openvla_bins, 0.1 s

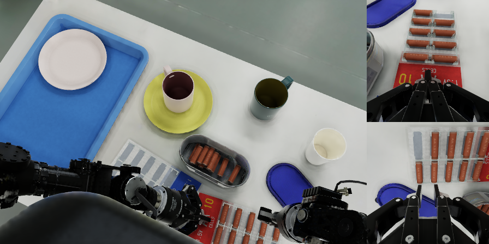R 215 228 901, -6 25 97, -95 -32 3, 24. L 52 233 959, 69 38 62, -23 92 -32, 0. Camera 1000, 0 -33 -95

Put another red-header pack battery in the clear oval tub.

128 133 141 129 128 128 68 128 128 128 128 128 128 0
